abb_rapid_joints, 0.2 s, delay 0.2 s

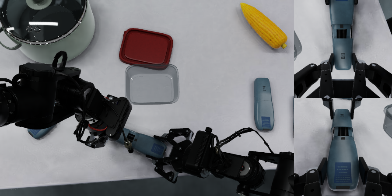R joints 38 -23 -4 84 -129 -7 0, 283 1 19, 30 77 -57, 93 -36 0, 53. L joints -87 8 40 -71 125 -7 -34, 324 114 31, -8 -20 -98, -93 36 0, 41. Camera 147 11 877, 30 1 -95, 2 -100 -1
T_ROB_R: MoveAbsJ [38.0,-22.9,-4.1,83.8,-128.6,-6.9,-0.4], vmax, fine, tool0;
T_ROB_R: g_MoveTo 52.7;
T_ROB_L: MoveAbsJ [-86.7,8.5,39.7,-70.5,125.5,-6.7,-33.8], vmax, fine, tool0;
T_ROB_L: g_MoveTo 41.1;

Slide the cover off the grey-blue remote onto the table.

T_ROB_R: MoveAbsJ [38.0,-23.1,-4.1,83.8,-128.6,-6.8,-0.5], vmax, fine, tool0;
T_ROB_R: g_MoveTo 12.5;
T_ROB_L: MoveAbsJ [-89.8,17.5,42.1,-86.6,115.5,-14.8,-20.7], vmax, fine, tool0;
T_ROB_L: g_MoveTo 0.0;
